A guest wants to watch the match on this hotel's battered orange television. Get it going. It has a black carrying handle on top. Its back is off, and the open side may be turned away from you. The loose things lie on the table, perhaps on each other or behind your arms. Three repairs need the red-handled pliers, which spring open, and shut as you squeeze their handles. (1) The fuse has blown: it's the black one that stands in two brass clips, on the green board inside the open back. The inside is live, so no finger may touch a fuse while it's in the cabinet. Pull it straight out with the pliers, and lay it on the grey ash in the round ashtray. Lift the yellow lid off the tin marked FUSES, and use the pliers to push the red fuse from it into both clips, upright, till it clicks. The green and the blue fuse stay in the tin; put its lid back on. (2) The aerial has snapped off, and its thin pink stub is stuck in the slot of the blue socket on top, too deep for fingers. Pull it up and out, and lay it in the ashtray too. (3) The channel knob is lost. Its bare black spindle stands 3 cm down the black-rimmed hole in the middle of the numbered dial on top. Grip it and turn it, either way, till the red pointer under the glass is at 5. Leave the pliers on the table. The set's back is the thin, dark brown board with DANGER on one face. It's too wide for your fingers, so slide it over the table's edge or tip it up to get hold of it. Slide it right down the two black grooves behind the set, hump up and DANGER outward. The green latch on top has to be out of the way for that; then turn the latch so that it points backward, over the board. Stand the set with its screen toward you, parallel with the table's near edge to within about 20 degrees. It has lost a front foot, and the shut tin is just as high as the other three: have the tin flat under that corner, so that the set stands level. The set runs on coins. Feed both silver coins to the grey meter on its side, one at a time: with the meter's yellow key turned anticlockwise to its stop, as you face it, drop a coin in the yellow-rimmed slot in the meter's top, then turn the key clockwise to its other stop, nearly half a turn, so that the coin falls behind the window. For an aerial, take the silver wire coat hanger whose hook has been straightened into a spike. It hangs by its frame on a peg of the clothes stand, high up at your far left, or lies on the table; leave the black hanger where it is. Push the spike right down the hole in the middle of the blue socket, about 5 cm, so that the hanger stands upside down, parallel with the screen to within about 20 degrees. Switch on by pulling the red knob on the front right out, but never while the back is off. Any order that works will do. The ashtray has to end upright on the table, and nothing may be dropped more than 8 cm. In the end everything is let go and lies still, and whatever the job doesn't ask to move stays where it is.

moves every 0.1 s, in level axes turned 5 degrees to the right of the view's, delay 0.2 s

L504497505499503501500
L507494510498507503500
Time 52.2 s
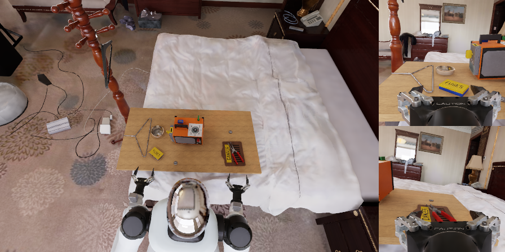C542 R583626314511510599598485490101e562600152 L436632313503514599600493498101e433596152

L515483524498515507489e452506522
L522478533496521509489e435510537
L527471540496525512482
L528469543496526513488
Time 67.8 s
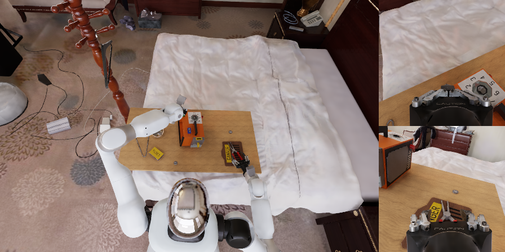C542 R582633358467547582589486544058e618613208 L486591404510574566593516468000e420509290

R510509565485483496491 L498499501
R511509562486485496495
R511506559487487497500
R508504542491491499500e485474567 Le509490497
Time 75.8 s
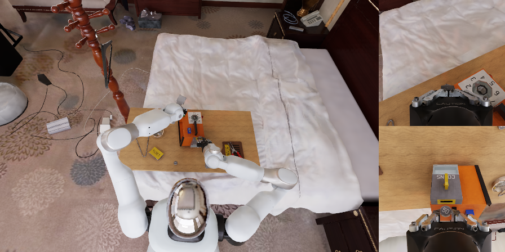C542 R518606360477563574403487481025e623566285 L486591404510574566593516468000e425503289

hold
R498503499
R497506499499499500490
R497508498
R499508499
R499509500
R499509501
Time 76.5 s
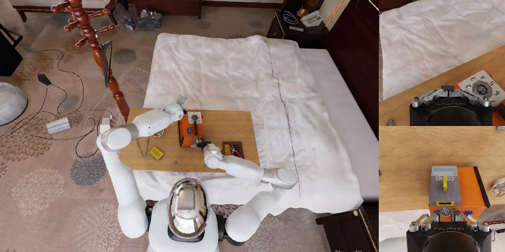C542 R517608360476564574403486480025e623566285 L486591404510574566593516468000e425503289

R499509502e498497503
R499506501e499496503
R500504500
hold
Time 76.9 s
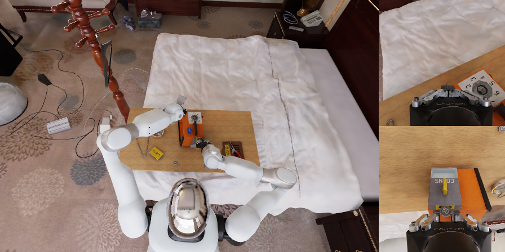C542 R517610360476563574403486481025e623566285 L486591404510574566593516468000e425503289

hold
R500501500499500500514
R500501500499500500512
R499501500500500500510
hold
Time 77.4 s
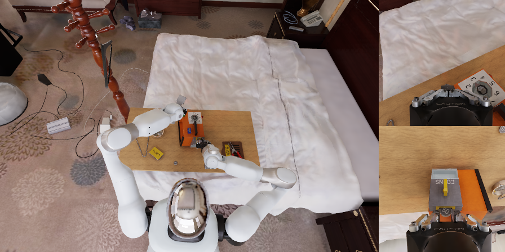C542 R517611360476564573403486481033e623566285 L486591404510574566593516468000e425503289

hold
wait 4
R502495497
R503491494
R505487485506500501500
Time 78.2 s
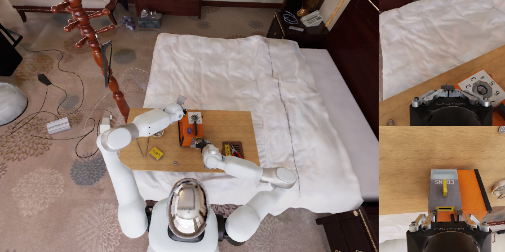C542 R517611360477564573403486481035e624566284 L486591404510574566593516468000e425503289

R508488478511501502500
R506509470518501503500
R503524470525501504500
R496541467523501504494
